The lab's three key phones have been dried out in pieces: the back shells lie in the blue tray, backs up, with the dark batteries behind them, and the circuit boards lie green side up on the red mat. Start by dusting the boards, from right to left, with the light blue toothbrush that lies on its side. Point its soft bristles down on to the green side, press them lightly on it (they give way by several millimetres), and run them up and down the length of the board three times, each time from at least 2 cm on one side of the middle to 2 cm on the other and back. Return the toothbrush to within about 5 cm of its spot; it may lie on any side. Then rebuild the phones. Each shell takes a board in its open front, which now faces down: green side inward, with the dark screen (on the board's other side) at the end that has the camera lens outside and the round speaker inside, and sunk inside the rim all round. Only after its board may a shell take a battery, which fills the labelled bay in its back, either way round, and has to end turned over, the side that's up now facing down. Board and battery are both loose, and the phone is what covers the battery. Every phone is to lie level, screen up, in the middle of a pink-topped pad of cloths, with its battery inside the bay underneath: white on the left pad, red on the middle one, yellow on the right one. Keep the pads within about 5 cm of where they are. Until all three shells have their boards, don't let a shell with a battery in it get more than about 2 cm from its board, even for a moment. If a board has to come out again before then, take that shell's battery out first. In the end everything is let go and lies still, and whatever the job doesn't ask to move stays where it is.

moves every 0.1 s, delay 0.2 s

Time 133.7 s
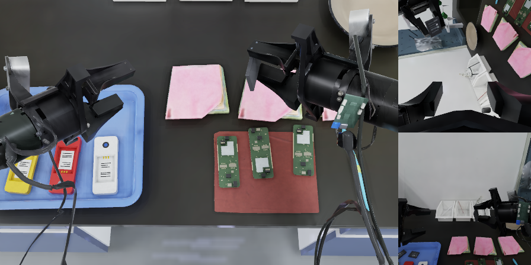C568 R519629329423535554470406518033 L473632322570534562465593488065

R527527526506505482490 L471524512506494517500
R529526526507505481490 L470525511505495518500
R531526527507504480490 L467526510505495519500
R529522525507504481490 L469524509505495518500
R532523525507504480490 L467525508504496519500
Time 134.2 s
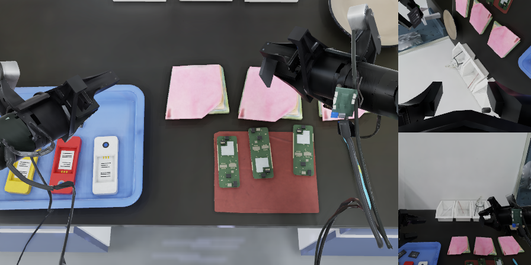C568 R527641337434549557451415516033 L463643325559545567446584491065

R535523525507503479490 L465526507504496521500
R533520523507503481490 L468523506504497519500
R535520522507502479490 L467524505503497520500
R537521522507502478490 L464525504503498521500
R535517520507502480490 L467522503503498520500
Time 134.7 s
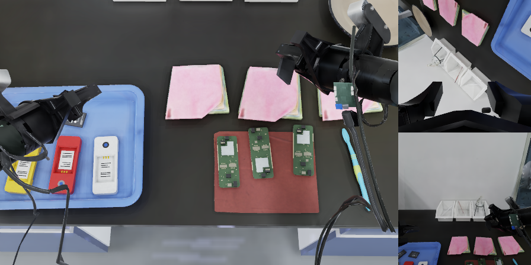C568 R536652344447561558432428514033 L452653326546555570429570492065

R537517521507501479490 L465523502502498521500
R540518521507500478490 L462525500502499522500
R537514519507500480490 L466521500501499520500
R540514518507499478490 L465522498501500521500
R542515519506498477490 L463523497500500523500
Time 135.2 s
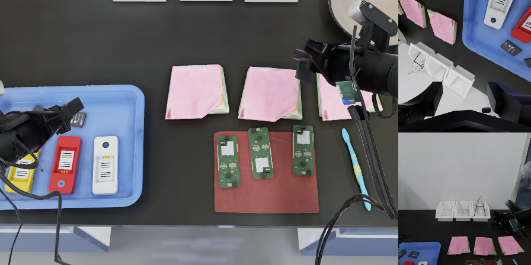C568 R547662350460571558417445512033 L441663326532564570415552492065

R538511517506499479490 L466520497500501521500
R540512517506498478490 L465520495500502521500
R542513517506497477490 L463521494499502522500
R539509515506497479490 L467519494499502520500
R540512515505496479490 L467520493498503521500
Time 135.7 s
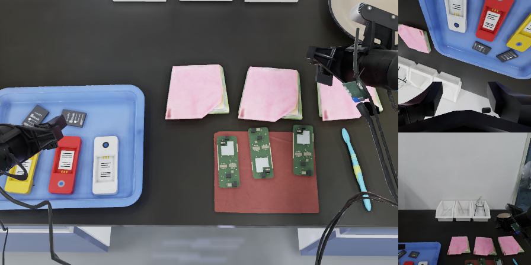C568 R558672354474579555407464508033 L430672323519571567405531494065

R541514515504495478490 L466521491497504521500
R539513515504495479490 L467520492497504520500
R537517514502494480490 L469521491495504519500
R534521513501494482490 L470523491494504518500
R534525512499494482490 L469526489492505518500
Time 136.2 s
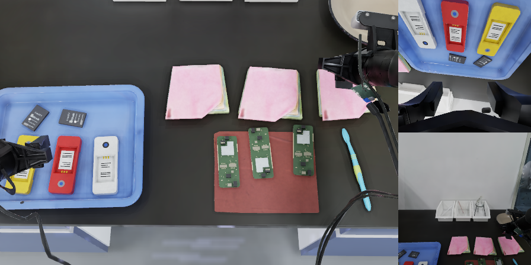C568 R569683357487585550401484502033 L420680318507577563401511499065

R527514510501495486490 L475519493495504515500
R520515508500496489490 L478521494493505512500
R516517507499497492490 L479524494491504511500
R514521506498498493490 L479528493490505510500
R513519505499498493490 L481525493491504510500
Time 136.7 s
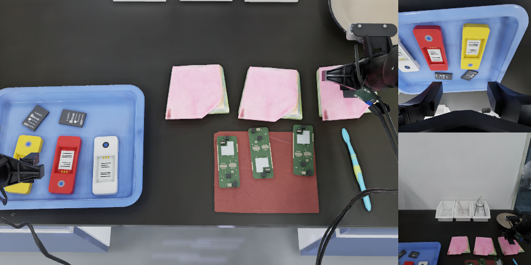C568 R575696358494591541400494497033 L413688314500583555400497504065

R513506505502497493490 L485523495491504507500
R512494506505498494490 L489521497492503504500
R512488506506498494490 L491520498493502503500
R512487506506498494490 L492516499494502503500
R512487506506498494490 L492513500495501503500
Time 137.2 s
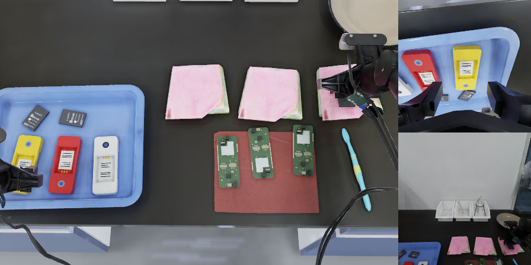C568 R576705358494594534400495497033 L410698312499590544401494509065

R512487506506498494490 L492511500496501503500
R510488505505498495490 L492510501497501503500
R507489503504498496490 L492509502497502503500
R503493501502499498490 L492509502497502503500
R501497500 L493505502498502503500
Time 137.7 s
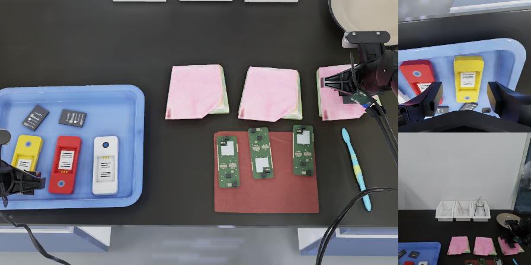C568 R578704359497593538400499496033 L410703311501593537400497509065

L493502502499502504500
L493500502500502504500
L493500502500501504500
L493501501500501504500
L493501501500501504500
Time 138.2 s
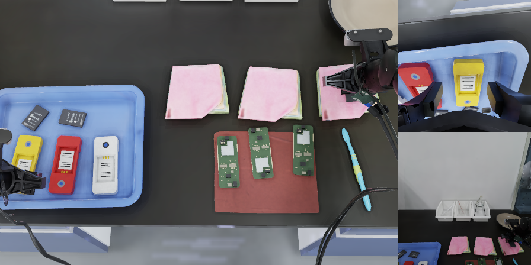C568 R579702360498592539400500495033 L410704311502594535401498510065

L494500501500501503500
L496500501
L497500501
hold
hold
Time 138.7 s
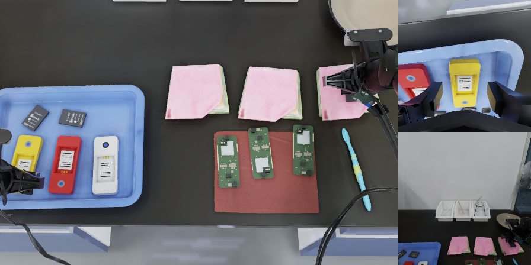C568 R579702360498592539400500495033 L408705311499594535401495511065

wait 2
R500505499 L501505500498501499500
R500509499498500500490 L501510501496501499500
R500511500 L501512501495500498500
R500510500498499500490 L501508501497500498500
R500511501497499500490 L501507500497500498500
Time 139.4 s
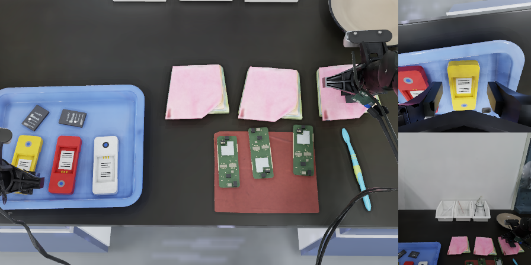C568 R579703359498592539400500495033 L408707311500595532401496511065

R500511501 L501507499497500499500
R500512501 L502508499497500498500
R500508501 L502505499
R500507502498500500490 L502505499498500499500
R500507502 L502505500498500498500
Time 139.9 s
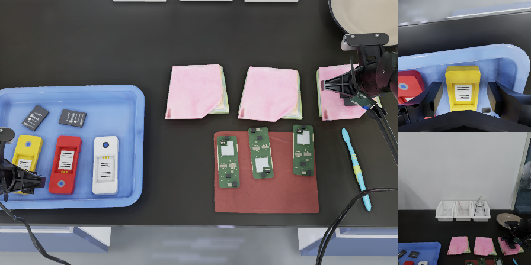C568 R579706359498593537400500494033 L408710311501596528401498511065

R500506501 L502503499
R499504501 L502501499
R500503502 L503500499
R499503502 L503500499
R499503501 L503500499
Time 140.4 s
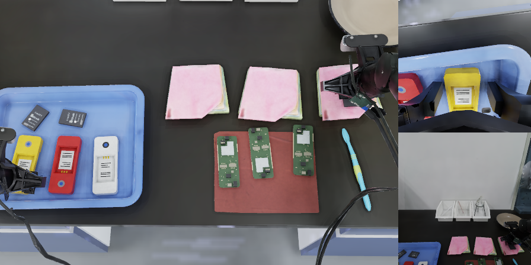C568 R579707359498593536400500494033 L407711312502596527401499512065

R499502501 L503500499
L503500498
L502500498
L502500498
L501500498
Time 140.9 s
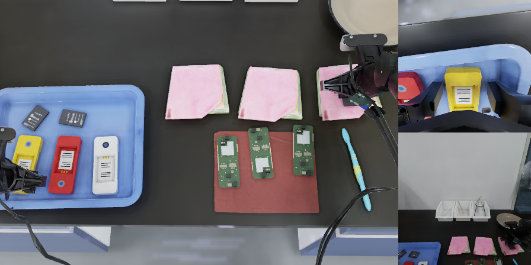C568 R579708360498593536400500494033 L408711312502596527401499511065

hold
hold
R500500500500500500540 L501500500500500500460
R500500500500500500540 L500500500500500500460
R500500500500500500533 L500500500500500500460
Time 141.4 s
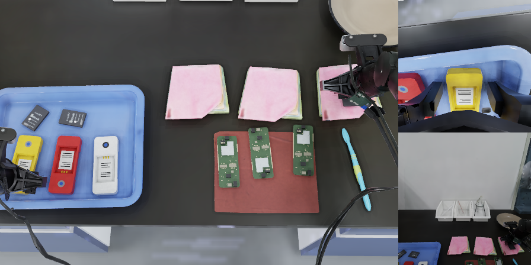C568 R579708359498594535400500494036 L408711311503596526401500512058

R500500500500500500513 L500500500500500500460
L500500500500500500460
L500500500500500500460
hold
hold
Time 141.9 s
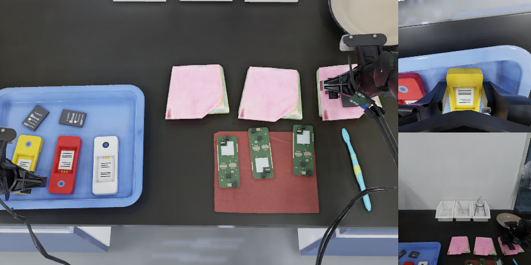C568 R579708359498594535400500494071 L408711311503596526401500512047

hold
R500477500505500500500 L499482502507500504490
R499454501511500500500 L498463504515500507490
R489438499515503505500 L503450508520498506490
R480433495515506510500 L509446510522497503490
R470443490512508516500 L520450516520494496490
R463452488509509520500 L529453520519492489490
R460460487506509523500 L535458525515492483490
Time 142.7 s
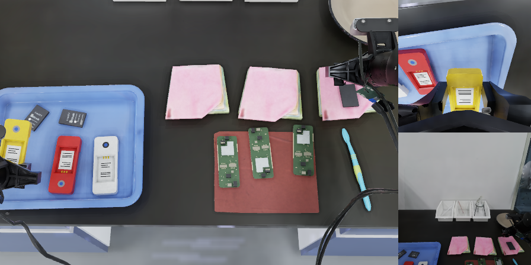C568 R576689360495587549400496497071 L409696314497589546401493509047

R458464486504509524500 L537459528514492480490
R459466485503509525500 L539460528511493478490
R459466485502508526500 L541462527510493477490
R459466484502507526500 L543461525508494476490
R459466484501506526500 L545461523507495475490
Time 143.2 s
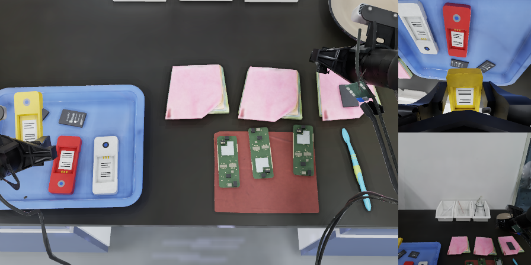C568 R560672355478579557406468507071 L424681321513579560401516500048

R460465482500505527500 L546460519505496475490
R461465481499505527500 L547460517504496474490
R461464479499504528500 L547459514502497474490
R461463478498503528500 L548458512501498473490
R463463476497502528500 L548457508500500473490
